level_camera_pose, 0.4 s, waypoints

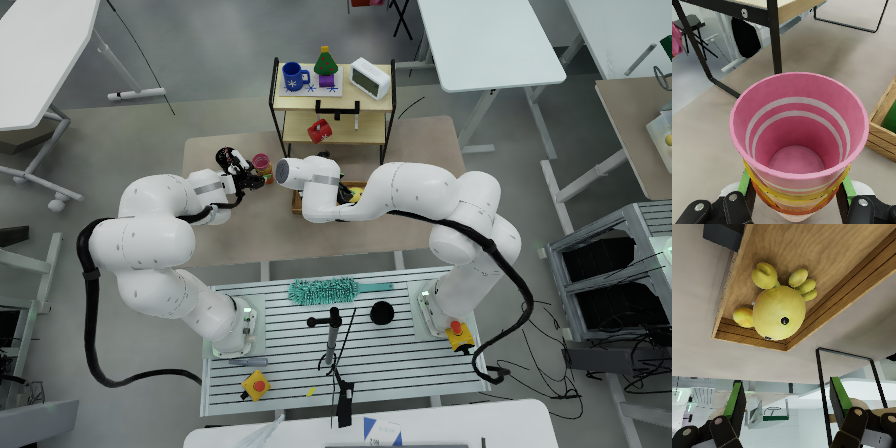R 28 1041 550, 54 79 30, -50 1 87, 80. L -300 1104 646, 72 44 54, 60 0 -80, 61. Camera 1176, -1 93 35, 100 2 0
R507760387554579530450501587080 L425776412572544554560500420061

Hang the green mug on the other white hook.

R491760388526586544408508537080 L425776412572544554560500420021
